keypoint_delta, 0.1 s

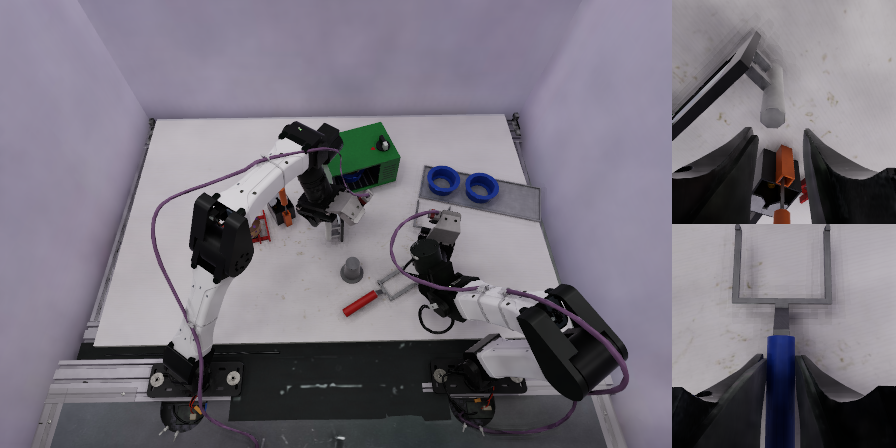R 228 887 469, 20 41 89, 97 3 -24, 20. L -37 834 513, 30 93 -21, -52 -3 -85, 36. Camera 941, 0 86 51, 100 0 0

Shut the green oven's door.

R500500500519500495481499505 L511500491502502505506497513
